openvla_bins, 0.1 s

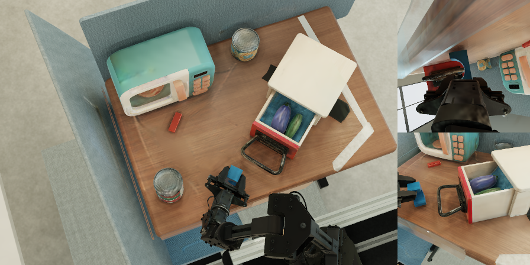R 75 97 1233, 32 -70 64, -88 -47 -8, 30. Camera 1266, 0 -29 -96

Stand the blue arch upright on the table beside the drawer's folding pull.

128 128 129 128 128 128 0
